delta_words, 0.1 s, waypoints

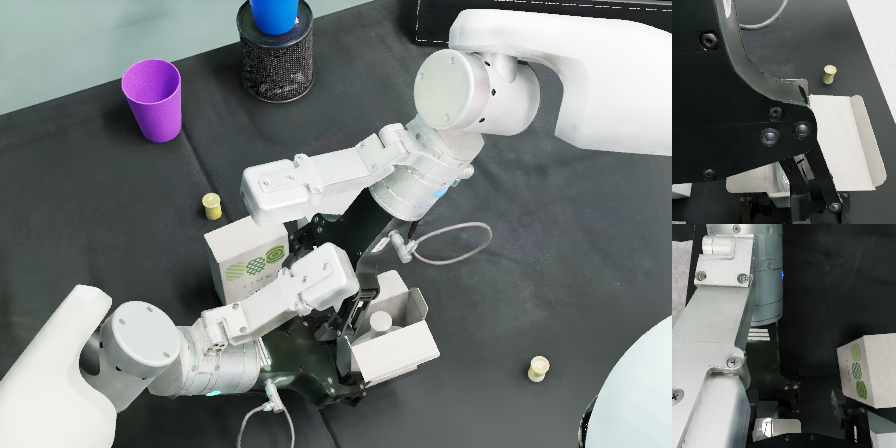R -20 837 451, -50 84 -22, -39 1 92, 70. L 15 917 425, 71 64 30, 38 0 -92, 36. Camera 961, 0 85 53, 100 0 0

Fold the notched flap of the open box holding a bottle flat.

R right 14 away 8 tipnear 1 tipleft 2 open 1 L right 0 tipaway 0 close 3
